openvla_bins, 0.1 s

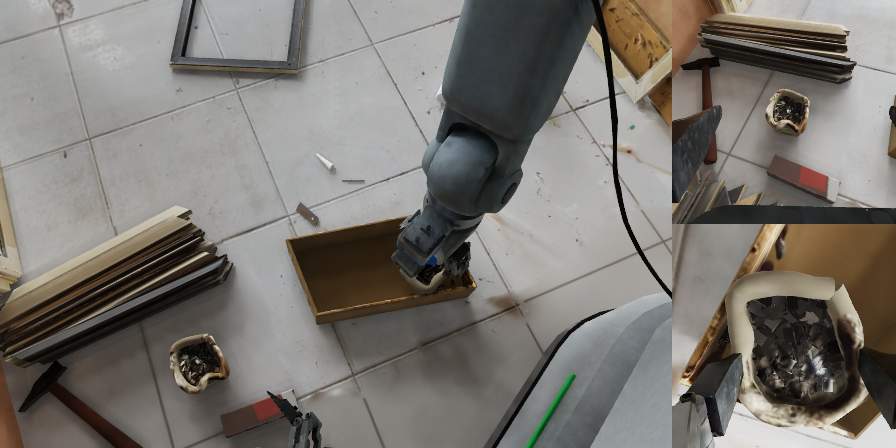R 146 56 831, 0 38 93, -73 -63 26, 69. L -114 220 567, -57 -36 74, 74 -62 26, 101. Camera 864, 0 -38 -93

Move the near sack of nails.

129 129 132 128 128 128 72 128 128 128 128 128 128 255
